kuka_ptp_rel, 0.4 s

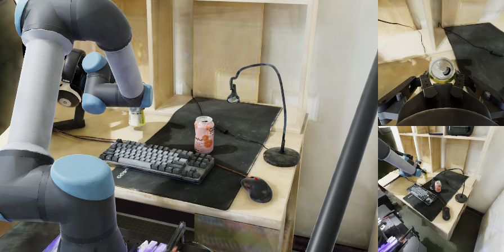R joints -164 -47 94 -178 -109 21, 735 271 99, 68 -15 -72, -20 -98 1, 59. Camera -620 -460 660, 86 33 -39, 36 -93 0

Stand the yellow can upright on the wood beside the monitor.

PTP_REL {A1 -0.03, A2 0.39, A3 -0.06, A4 -0.34, A5 0.02, A6 -0.03}
GRIP(19.1)
